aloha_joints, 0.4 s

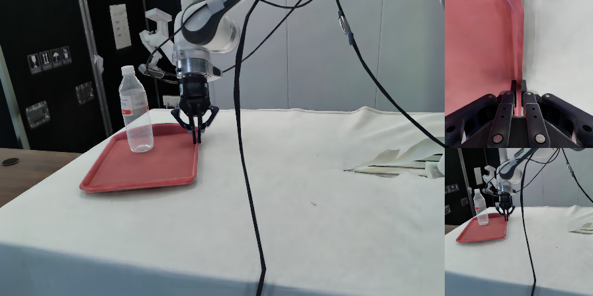R joints -53 60 44 -88 -19 119 62, 622 -126 26, -13 42 -90, -95 -32 -1, 10. Camera 244 767 391, 30 -87 -38, -95 -30 -8
[-0.926, 1.046, 0.764, -1.530, -0.330, 2.069, 1.075, 0.11]

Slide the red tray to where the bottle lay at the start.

[-1.154, 0.840, 0.827, -1.986, -0.324, 2.284, 1.110, 0.00]
